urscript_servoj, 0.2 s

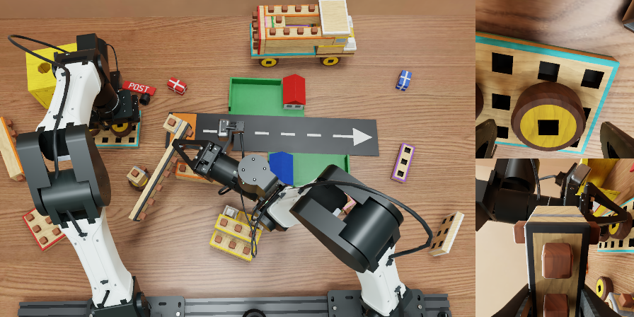R joints 47 122 46 76 -13 81, 325 150 141, 51 86 1, 15 -8 -99, 31. L joints 9 128 101 -63 0 0, 426 308 47, 1 0 -100, 15 -99 0, 74. Camera 18 44 908, 34 -2 -94, -3 -100 1
servoj([0.8269, 2.1215, 0.7947, 1.3200, -0.2281, 1.4131]) # right
rq_move(171) # right
servoj([0.1491, 2.2392, 1.7642, -1.0952, -0.0013, -0.0070]) # left
rq_move(53) # left

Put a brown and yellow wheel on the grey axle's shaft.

rq_move(207) # right
servoj([0.1495, 2.2608, 1.7571, -1.0811, -0.0013, 0.0021]) # left
rq_move(54) # left
